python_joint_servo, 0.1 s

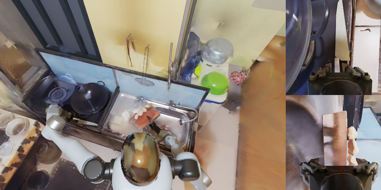R joints -75 65 2 87 -77 10 12, 483 -54 127, 80 58 -19, 15 11 98, 102. L joints 159 37 -49 -41 -34 -44 28, 515 580 122, 19 -23 -95, -93 26 -25, 31. Camera -122 -12 1498, 53 -1 -85, -4 -100 -2
right.servo_j([-1.308, 1.141, 0.033, 1.511, -1.342, 0.174, 0.201])
right.gripper.move(0.102)
left.servo_j([2.767, 0.649, -0.862, -0.715, -0.593, -0.773, 0.492])
left.gripper.move(0.031)

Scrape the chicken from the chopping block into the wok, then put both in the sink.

right.servo_j([-1.307, 1.141, 0.034, 1.510, -1.337, 0.178, 0.206])
right.gripper.move(0.083)
left.servo_j([2.784, 0.657, -0.870, -0.695, -0.608, -0.780, 0.509])
left.gripper.move(0.022)
